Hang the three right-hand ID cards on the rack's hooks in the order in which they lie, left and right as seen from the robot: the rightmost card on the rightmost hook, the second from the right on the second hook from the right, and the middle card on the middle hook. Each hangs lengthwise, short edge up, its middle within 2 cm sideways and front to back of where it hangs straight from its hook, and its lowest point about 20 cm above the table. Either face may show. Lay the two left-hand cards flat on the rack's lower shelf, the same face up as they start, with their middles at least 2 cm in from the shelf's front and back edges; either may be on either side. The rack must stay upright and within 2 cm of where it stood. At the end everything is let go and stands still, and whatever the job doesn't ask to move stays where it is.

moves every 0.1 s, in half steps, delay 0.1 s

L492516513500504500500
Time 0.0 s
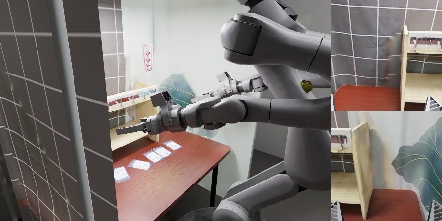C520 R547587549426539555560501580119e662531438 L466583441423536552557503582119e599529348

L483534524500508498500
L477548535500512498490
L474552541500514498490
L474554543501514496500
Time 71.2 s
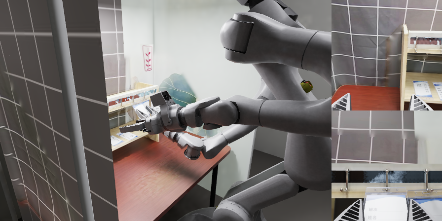C520 R470591515428469563566500575062e598573462 L466583441423536552557503582078e581522332

R499496504
R499498504
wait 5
R500502502
R497506504
R497508504
R497504504500502500518
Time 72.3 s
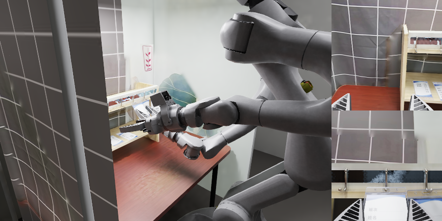C520 R470591516428469563566500575062e597573462 L466583441423536552557503582078e581522332

R498500502500502500518
R496498497500500500510
R499498496
R499500496
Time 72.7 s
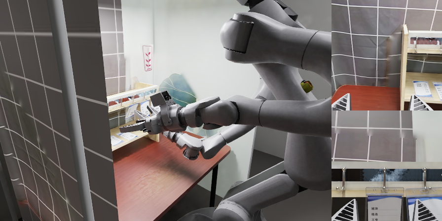C520 R470592517429469563567500575078e596573463 L466583441423536552557503582078e581522332

hold
R514502488
R527502477
R546504470
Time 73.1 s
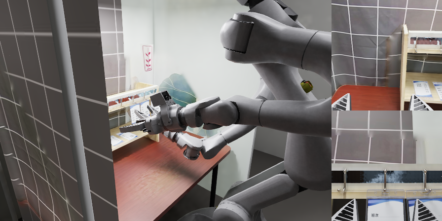C520 R471591515429469563567501575078e598573462 L466583441423536552557503582078e581522332

R553506469
R550508472e541490469
R528506484e522490475
R525502491
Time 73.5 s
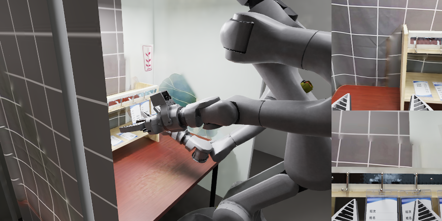C520 R480591511429469563567500575078e605572458 L466583441423536552557503582078e581522332

R527498494
R529502496
R525502495
R521502497
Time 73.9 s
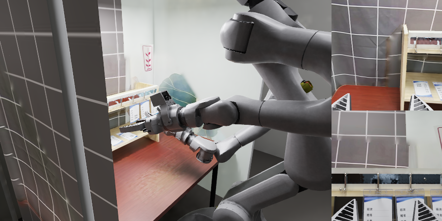C520 R484591510429469564567500575078e609571455 L466583441423536552557503582078e581522332

R517500496
R514500498e508492487
R512500498e506492487
R513500494
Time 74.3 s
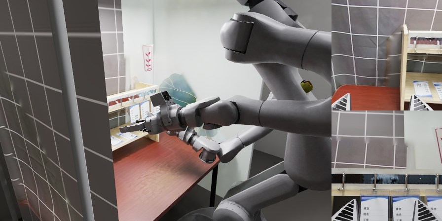C520 R487592510429469563567500575078e611571454 L466583441423536552557503582078e581522332

R513498496
R508500497
R504500499
hold
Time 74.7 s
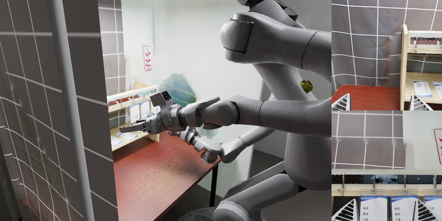C520 R489591509429469563567500575078e612570453 L466583441423536552557503582078e581522332

hold
hold
hold
hold
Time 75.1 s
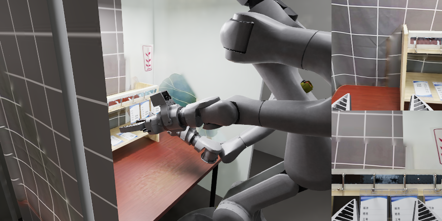C520 R489592509429469563567500575078e612570453 L466583441423536552557503582078e581522332

hold
hold
hold
hold
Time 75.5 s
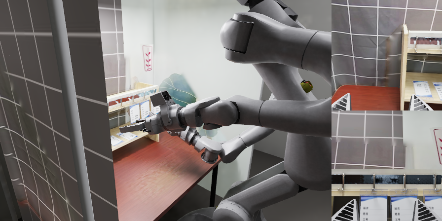C520 R489592509429469563566500575078e612570453 L466583441423536552557503582078e581522332

hold
hold
hold
hold
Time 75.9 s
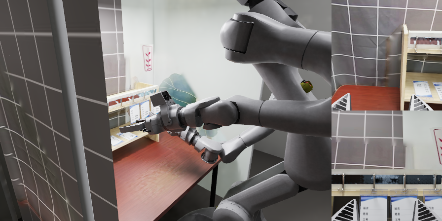C520 R489591509429469563566500575078e612570453 L466583441423536552557503582078e581522332

done
